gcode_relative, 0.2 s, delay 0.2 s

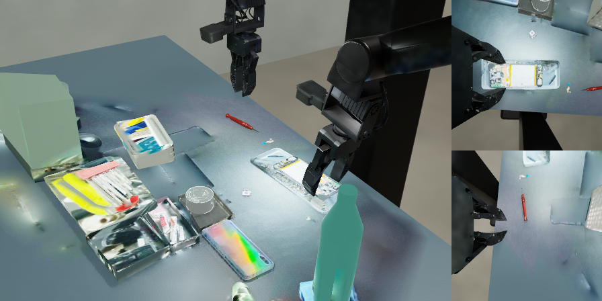R 37 -245 59, 0 0 -100, 10 -99 0, 27. L 91 174 19, 2 -21 -98, -99 -12 0, 71. Camera 769 901 733, -43 -72 -54, -86 51 1

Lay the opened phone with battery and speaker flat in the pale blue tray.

T1 G91 G1 X0.0 Y0.0 Z0.0 A0.0 B0.0 C0.0 S26.6
T2 G91 G1 X-0.3 Y-0.1 Z-1.8 A0.0 B0.0 C0.0 S29.9
